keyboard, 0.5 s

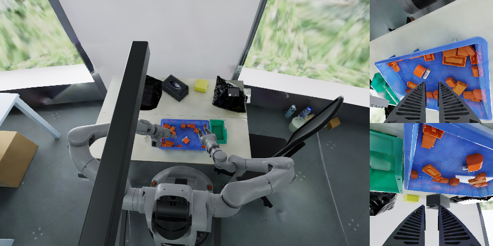R 125 1218 683, -25 45 86, -96 0 -28, 28. L -74 1244 639, 47 84 27, -86 36 36, 27. Camera 1361, 0 86 52, 100 -1 0

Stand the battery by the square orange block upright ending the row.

R> z2 L> d28 f56 s3 i6 e19 j19 z3
